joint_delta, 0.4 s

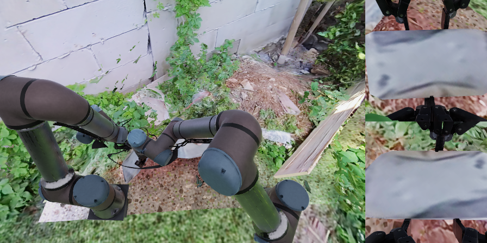R joints 149 -53 100 -142 -94 178, 234 232 84, 10 3 -99, 88 -47 8, 64. L joints 83 -69 143 -152 -120 -55, 310 343 58, -23 -47 -85, -80 59 -10, 0. Camera -194 9 1123, 54 3 -84, 3 -100 -2

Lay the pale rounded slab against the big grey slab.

R376450559524618100501 L430510583275465085499
